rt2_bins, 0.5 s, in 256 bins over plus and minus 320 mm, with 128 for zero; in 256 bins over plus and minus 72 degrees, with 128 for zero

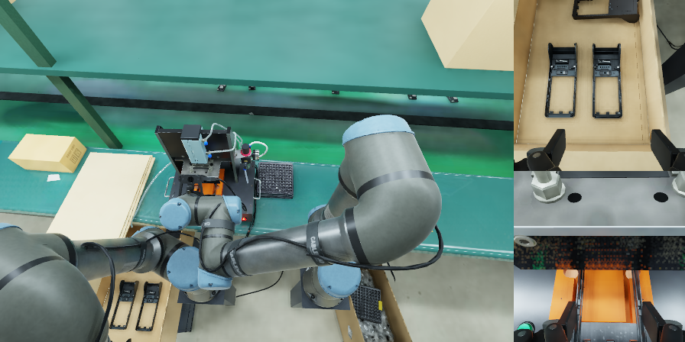R 258 221 148, 58 0 -82, 1 -100 0, 69. L -200 505 -79, 42 0 -91, 0 -100 0, 88. Camera -126 1 953, 53 4 -85, 4 -100 -2

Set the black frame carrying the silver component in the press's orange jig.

0 129 128 127 128 128 128 0 128 128 128 128 128 128 0
